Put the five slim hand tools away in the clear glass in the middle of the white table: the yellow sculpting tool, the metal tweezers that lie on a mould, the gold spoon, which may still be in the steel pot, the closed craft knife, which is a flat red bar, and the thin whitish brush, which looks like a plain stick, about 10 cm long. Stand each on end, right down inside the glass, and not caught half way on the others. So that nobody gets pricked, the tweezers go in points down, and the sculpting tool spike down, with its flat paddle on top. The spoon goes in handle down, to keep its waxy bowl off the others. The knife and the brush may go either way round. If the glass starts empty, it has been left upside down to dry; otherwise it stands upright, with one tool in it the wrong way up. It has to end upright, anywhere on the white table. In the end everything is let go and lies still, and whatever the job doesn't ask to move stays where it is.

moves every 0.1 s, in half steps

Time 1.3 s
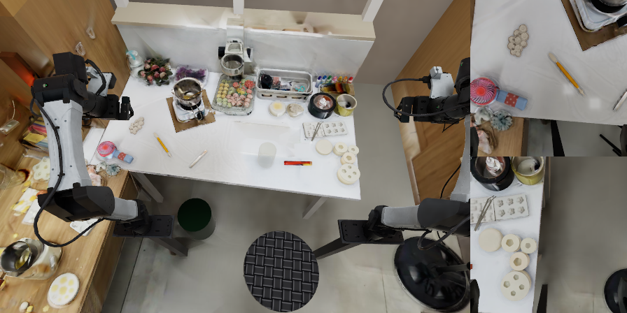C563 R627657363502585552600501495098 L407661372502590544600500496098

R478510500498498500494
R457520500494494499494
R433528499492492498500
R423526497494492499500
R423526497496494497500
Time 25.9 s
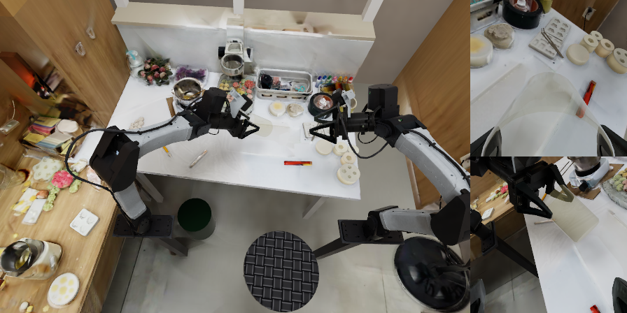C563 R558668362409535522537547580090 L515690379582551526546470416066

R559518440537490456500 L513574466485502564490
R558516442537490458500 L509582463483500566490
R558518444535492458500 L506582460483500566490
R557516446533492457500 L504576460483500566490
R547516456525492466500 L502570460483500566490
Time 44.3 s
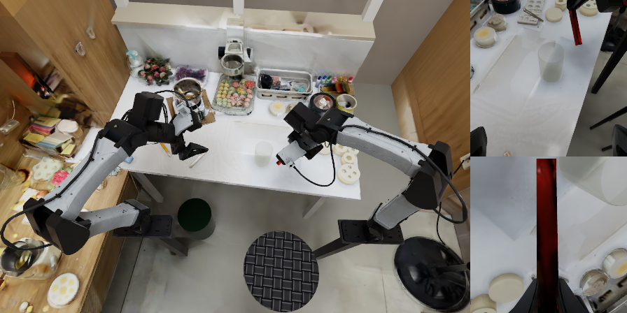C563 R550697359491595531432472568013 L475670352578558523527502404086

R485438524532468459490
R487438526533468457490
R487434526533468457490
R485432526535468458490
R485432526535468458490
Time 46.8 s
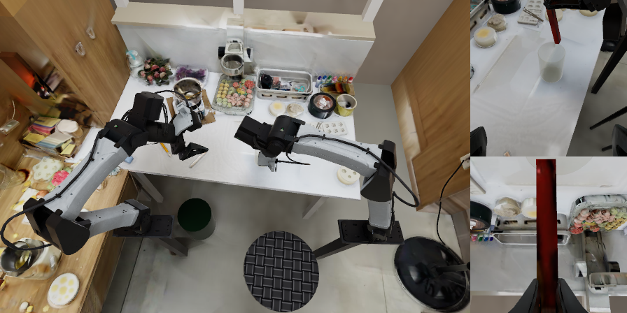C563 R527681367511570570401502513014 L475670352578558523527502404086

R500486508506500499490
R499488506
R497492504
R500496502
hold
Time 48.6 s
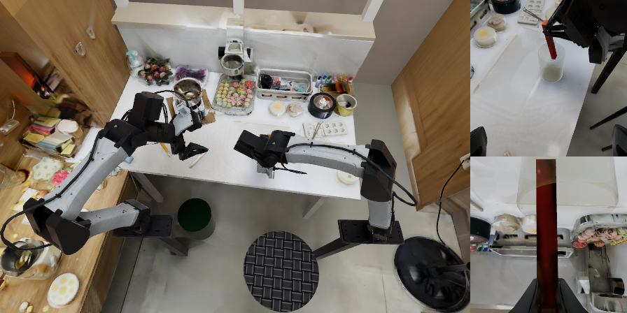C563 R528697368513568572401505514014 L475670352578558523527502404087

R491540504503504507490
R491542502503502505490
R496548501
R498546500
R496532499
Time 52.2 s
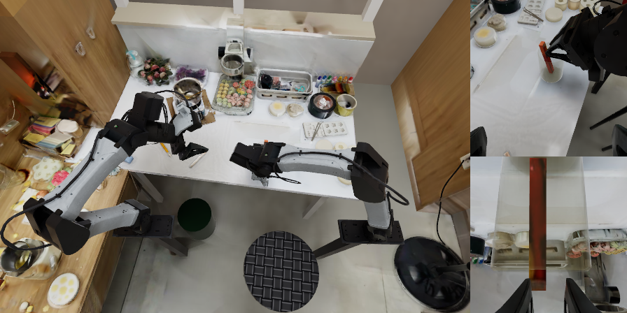C563 R524706365512568573401502515025 L475670352578558523527502404087

R571462500482520509500
R588480517477524512500
R596498531475526515500
R577510521477520512500
R568518515477518512500
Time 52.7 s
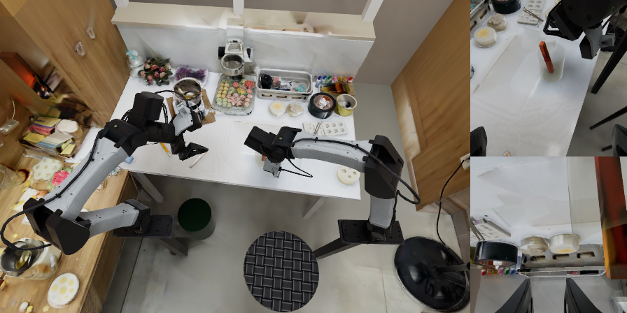C563 R539705370520575563405500530025 L475670352578558523527502404087

R564518515477518516500
R574518518474520517500
R560508518480516517500
R559506520482516519500
R560510518480516519500
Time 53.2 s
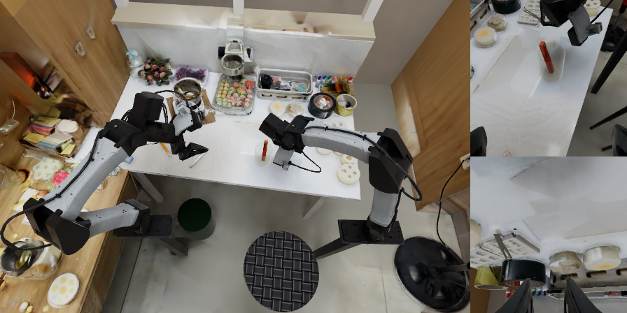C563 R552711375524583550410500543025 L475670352578558523527502404087

R568516519476518520500
R554510517480514517500
R556510517480514517500
R552512514480512517500
R552514514480510517500
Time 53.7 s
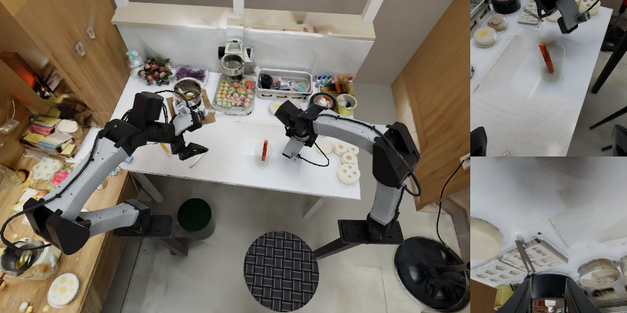C563 R564715381524590537416500554025 L475670352578558523527502404087

R553514512480510517500
R536512505485506513500
R524510501486504511500
R519512498488502510500
R519512498488502510500
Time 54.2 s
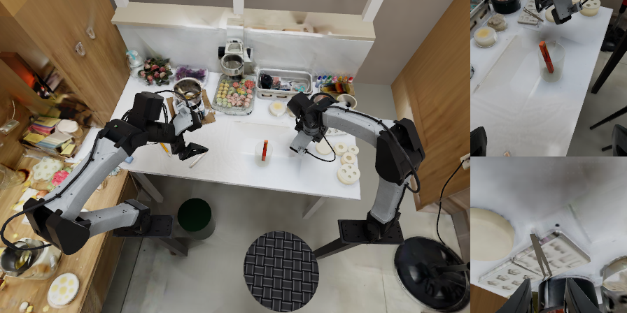C563 R572717384522593531420499560025 L475670352578558523527502404087

R520512500488502508500
R520512500488502508500
R516514499489502506500
R515514497487502506500
R513514498487502506500
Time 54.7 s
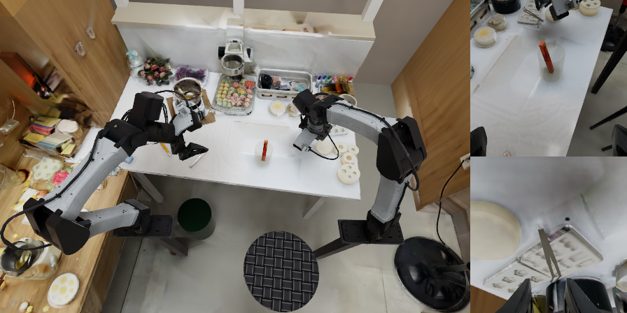C563 R576718385521594527422500563025 L475670352578558523527502404087

R509510498489502506500
R505504497493500507500
R501502494493498507500
R499502494493498505500
R499502494495498505500
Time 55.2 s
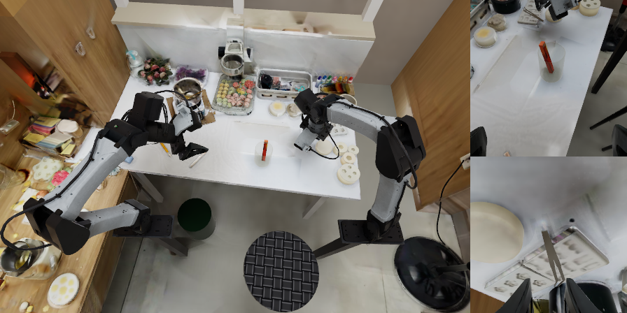C563 R576719386521595525423500563025 L475670352578558523527502404087

R501500494495498505500
R501500496495498505500
R501500496
R501498496
R498498498
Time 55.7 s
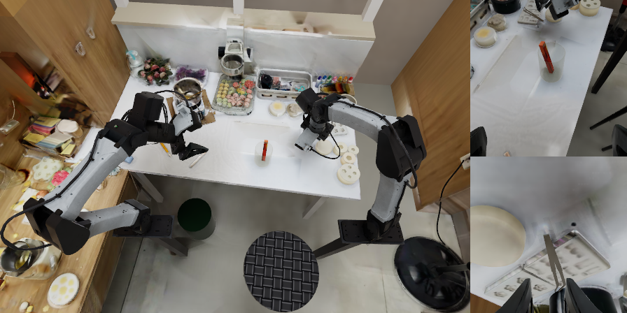C563 R577719385519596523422500563025 L475670352578558523527502404087

hold
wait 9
R504512503502500498500
R505526507505498497500
R508542510505496497500
R508550510505494495500
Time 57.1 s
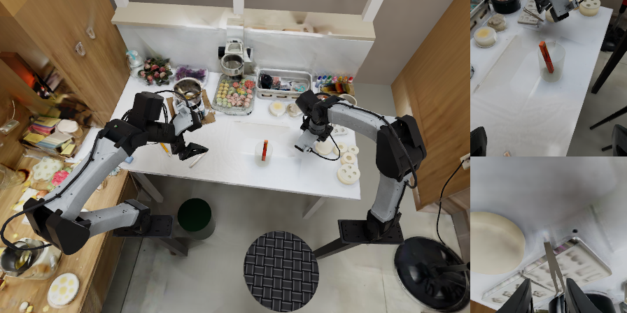C563 R577722385518596523421500562025 L475670352578558523527502404087

R509546514507494495500
R507544516505496495500
R508542514505498495500
R508542512
R509542506
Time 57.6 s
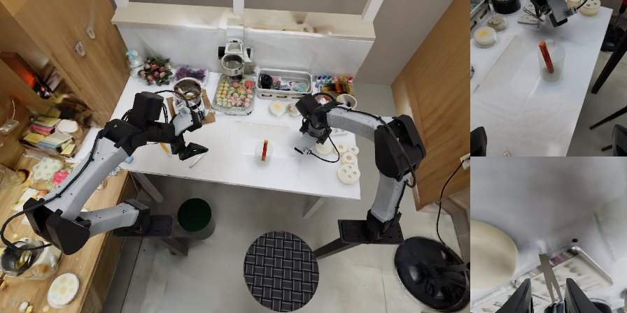C563 R577726386517595527420498560025 L475670352578558523527502404087

R509542504
R509542504
R510542502
R510538500
R510532500
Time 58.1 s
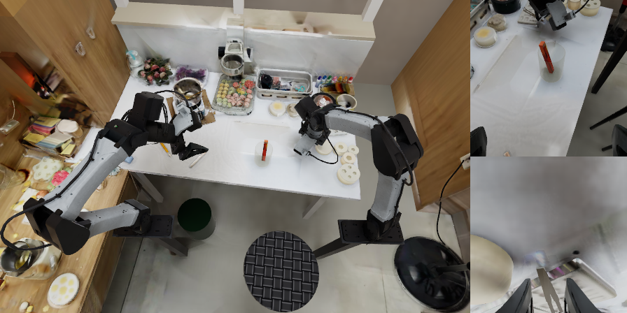C563 R577729387517595527420497560025 L475670352578558523527502404087

R510526500
R510526500
R511526498497500495500
R511526498497500495500
R509522496497500495500
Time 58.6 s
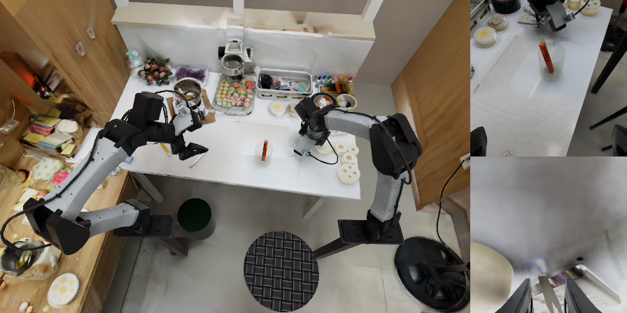C563 R577731387518595527420498560025 L475670352578558523527502404087

R506512499
hold
hold
hold
hold
R500500500500500500476
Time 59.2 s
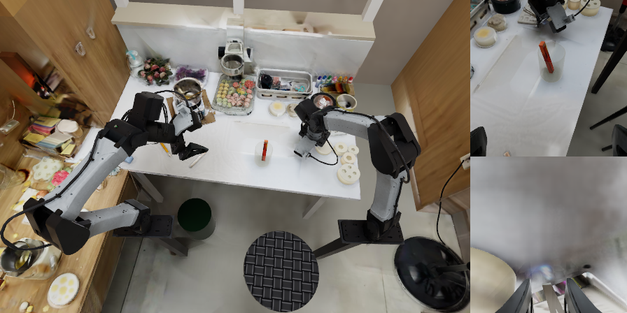C563 R578733387519594527420500560025 L475670352578558523527502404087

R500500500500500500476
R500500498500502500490
R500500498498502500491
R500500498498502500491
R498482498497502504491
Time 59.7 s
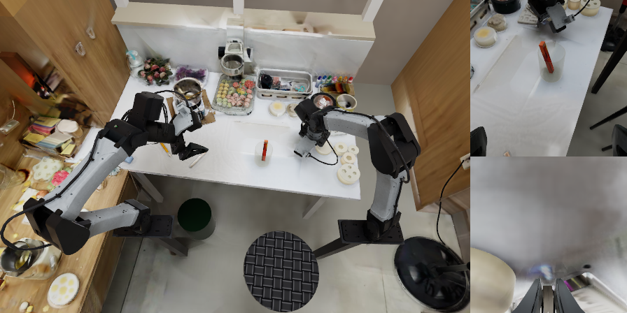C563 R578733387519594526420500560011 L475670352578558523527502404087

R496462497497504507491
R485436493490508520491
R471410490486510532491
R457400481483514544491
R447396469480516551490
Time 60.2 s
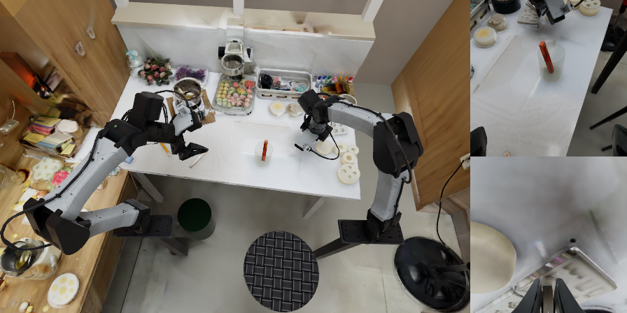C563 R576725387511598518423496564011 L475670352578558523527502404087

R443402458477516555490
R439406456475518556490
R437406455474518558490
R435402457474518558490
R435398457474518558490
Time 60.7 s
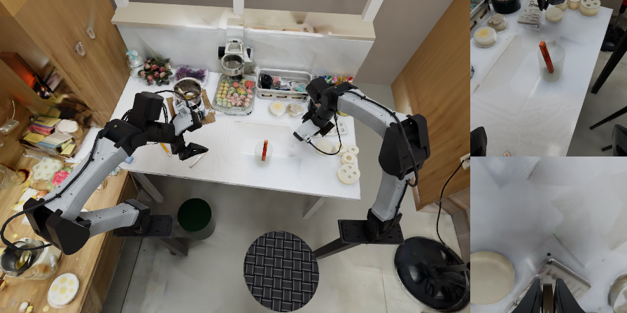C563 R568713382484599504433486573011 L475670352578558523527502404087

R433394458474518560490
R433392456474518560490
R433390456476518562490
R433388456476518562490
R431384458476518562490
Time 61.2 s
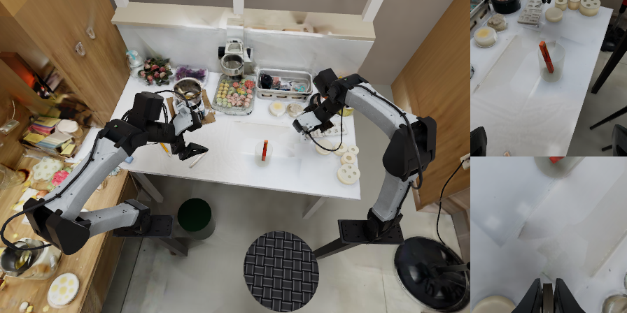C563 R559701376456590493448481583011 L475670352578558523527502404087

R430382462476518562490
R430380462477518565490
R432378462477518565490
R434376463477518565490
R436380461475518564490
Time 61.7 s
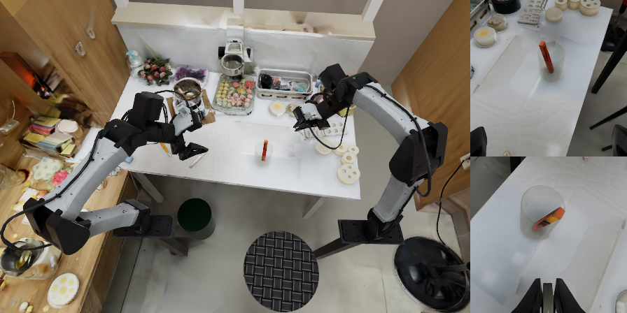C563 R550689372433573489463480591011 L475670352578558523527502404087

R436386461475516564490
R436386463475516564490
R435382465477516567490
R428400464482512562490
R428420462487506555490
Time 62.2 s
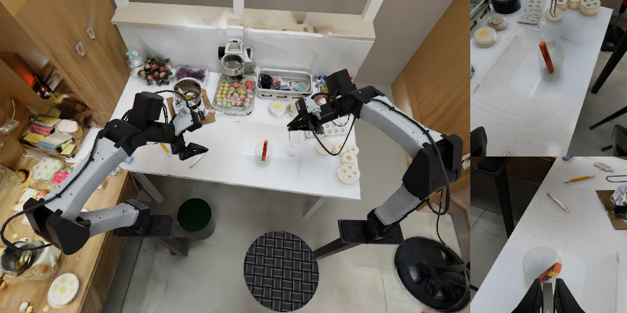C563 R540678365412547491484489598011 L475670352578558523527502404087

R433436469493502548490
R443442477496502542490
R458440484501500535490
R465436483504498531490
R469436482509496528490
